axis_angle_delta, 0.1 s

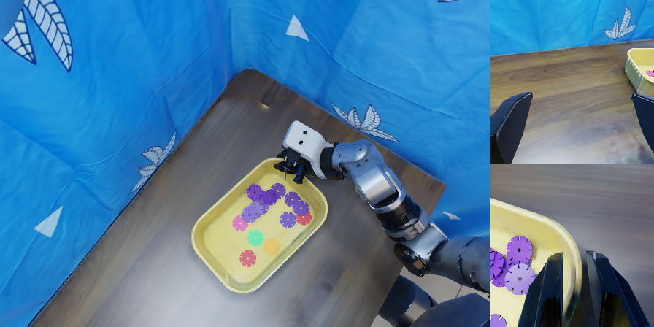R 329 -176 58, 69 25 -68, 22 -97 -13, 16. L 152 284 182, 90 -33 -28, -32 -94 7, 82. Camera 246 49 755, 19 -25 -95, -80 -60 0

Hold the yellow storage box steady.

right position: 0.0 0.3 -0.2; rotation: 0.60 -0.36 0.72 0.7; gripper: 0.5
left position: 1.6 -3.1 -0.4; rotation: 0.44 0.20 -0.87 5.9; gripper: 7.4
